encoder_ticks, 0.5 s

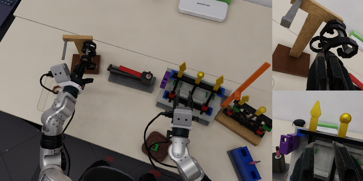R joints -35 -38 30 -31 42 27 -41, 376 -86 189, 98 18 6, 17 -98 13, 27. L joints -22 26 23 -17 -67 43 32, 386 266 146, 96 14 -22, 24 -83 50, 3. Camera 75 -34 922, 34 12 -93, 32 -95 0
1651,1617,2394,1700,2529,2358,1578,27,1796,2344,2314,1850,1284,2535,2417,3

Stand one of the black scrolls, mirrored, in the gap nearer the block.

1746,1436,2455,1839,2425,1895,2161,16,1852,2328,2336,1763,1245,2552,2453,0
